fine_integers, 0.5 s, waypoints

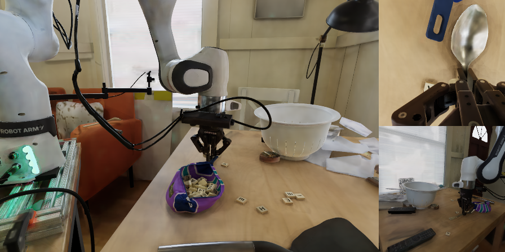R 490 -104 16, 0 0 -100, -72 70 0, 8. Camera 190 -650 307, 37 89 -26, 92 -38 1
48981,-10406,1580,12240,-28906,11,814

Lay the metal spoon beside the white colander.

49622,-7830,6688,12158,-28951,-52,0
